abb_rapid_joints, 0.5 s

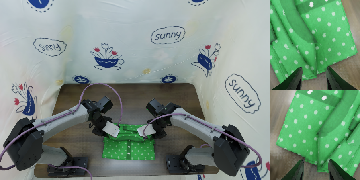R joints 40 77 48 -58 -22 -72, 122 -124 101, -21 32 -92, 92 39 -8, 31. L joints -42 85 53 -56 22 73, 141 101 95, -22 -30 -93, -89 44 7, 31. Camera -97 -17 880, 55 -3 -83, -2 -100 3
T_ROB_R: MoveAbsJ [40.2,77.3,47.6,-58.0,-22.2,-71.7], vmax, fine, tool0;
T_ROB_R: g_MoveTo 30.9;
T_ROB_L: MoveAbsJ [-41.7,84.8,52.8,-55.8,21.8,73.4], vmax, fine, tool0;
T_ROB_L: g_MoveTo 31.1;

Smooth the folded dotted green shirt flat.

T_ROB_R: MoveAbsJ [41.7,81.2,42.3,-47.8,-22.1,-67.5], vmax, fine, tool0;
T_ROB_R: g_MoveTo 31.4;
T_ROB_L: MoveAbsJ [-42.9,88.5,46.8,-45.9,22.4,69.6], vmax, fine, tool0;
T_ROB_L: g_MoveTo 31.6;
